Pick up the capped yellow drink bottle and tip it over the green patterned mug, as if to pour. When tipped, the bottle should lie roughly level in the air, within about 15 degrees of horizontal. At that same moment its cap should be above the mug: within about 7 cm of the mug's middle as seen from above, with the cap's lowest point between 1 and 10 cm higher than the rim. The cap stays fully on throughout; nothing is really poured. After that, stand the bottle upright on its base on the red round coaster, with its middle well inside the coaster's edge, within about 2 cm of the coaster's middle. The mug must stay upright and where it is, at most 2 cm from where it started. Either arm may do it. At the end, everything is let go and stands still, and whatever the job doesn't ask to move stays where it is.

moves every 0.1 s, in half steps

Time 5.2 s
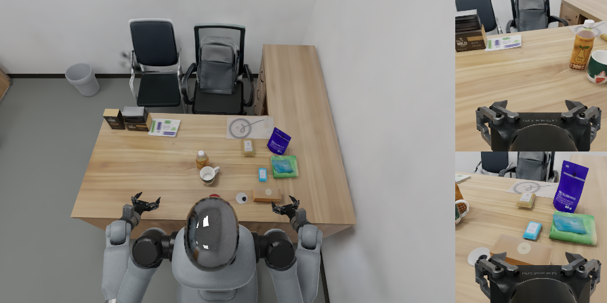C560 R576808362477559577596502527102e570766217 L406808366520561577597501474102e405759218

R488500507
R474500511
R439498527e525504511
R414500540500496500500e535512522
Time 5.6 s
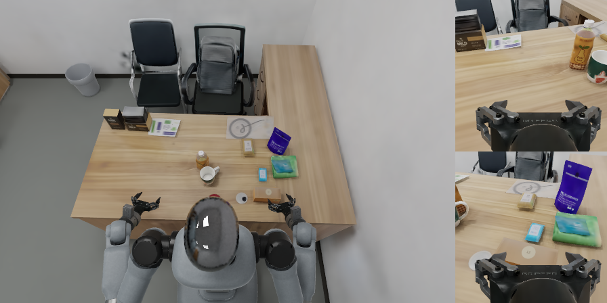C560 R569809365478560577597502526102e573768220 L406808366520561577597501474102e405759218

R382498547500488502500
R374494554502488502500
R366492558504488502500
R364496552502484500500
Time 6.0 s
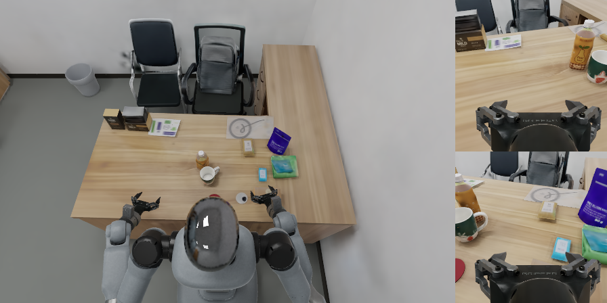C560 R545808377473559577595503531102e590773235 L406808366520561577597501474102e405759218

R364500548500482498500e664498679
R370502550500484498500e615516701
R372502552500486496500
R374500556502486498500
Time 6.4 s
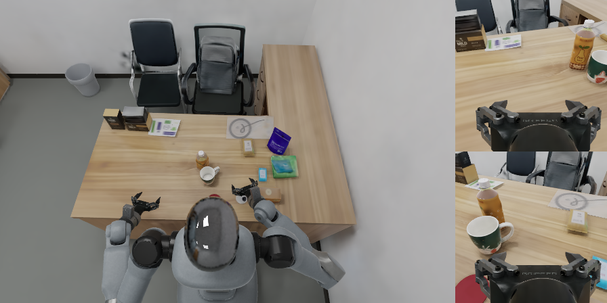C560 R520809387467560573592503539102e609777272 L406808366520561577597501474102e405759218

R372500558504486500500
R375504560502488500500e464532672
R375506562500488498500e449524666
R381504567502490498500
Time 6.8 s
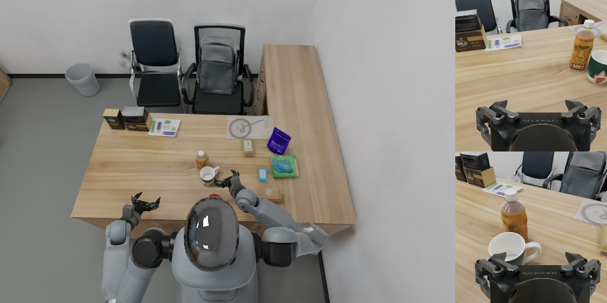C560 R494809399462559571589502546102e602784304 L406808366520561577597501474102e405759218

R391508561502492500500
R404514554e430512591
R438512539e455498572
R461508526
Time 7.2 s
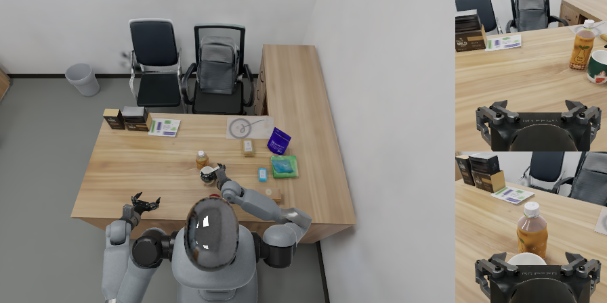C560 R478811408460559570587502548102e590786321 L406808366520561577597501474102e405759218

R483506513
R494504504e499494512
R500500502e506492510
R504500504
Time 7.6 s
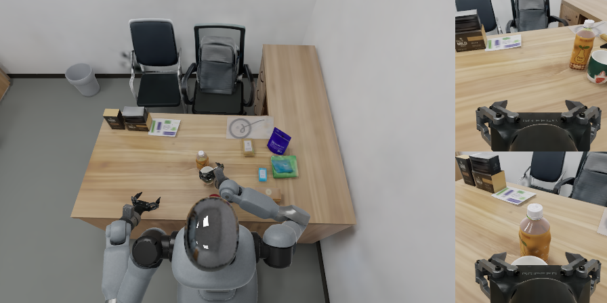C560 R476811409459559570587502549102e588786323 L406808366520561577597501474102e405759218

R502502502
R502504502
hold
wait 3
R496506506
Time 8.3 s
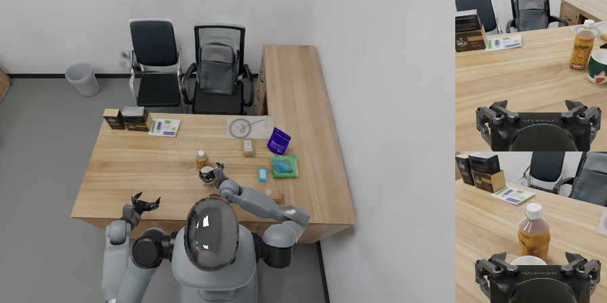C560 R476812409460559570588502548102e588785324 L406808366520561577597501474102e405759218

R493512514
R481526533500498498500e496476542
R470538545e489470559
R471544559
